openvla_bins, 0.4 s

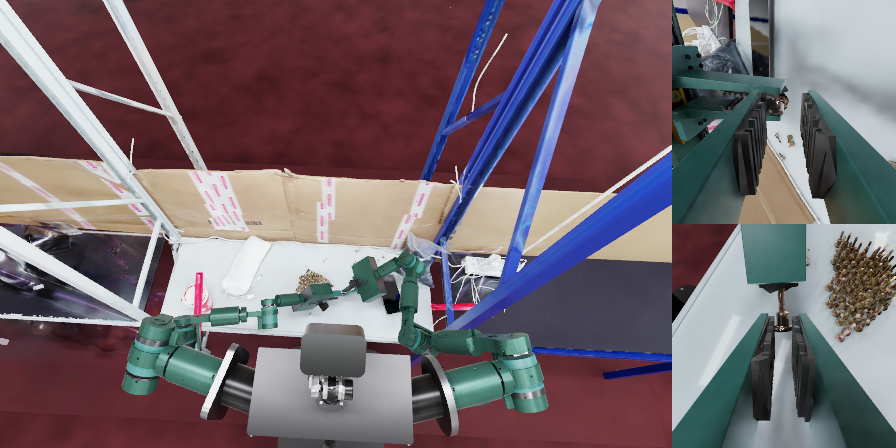R 41 269 1461, -68 50 54, -27 -85 46, 10. L 2 275 1442, 78 4 63, -55 53 65, 19. Camera 1517, 1 -46 -89

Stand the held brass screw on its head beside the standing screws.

128 128 128 128 128 128 25 130 129 132 128 128 128 60
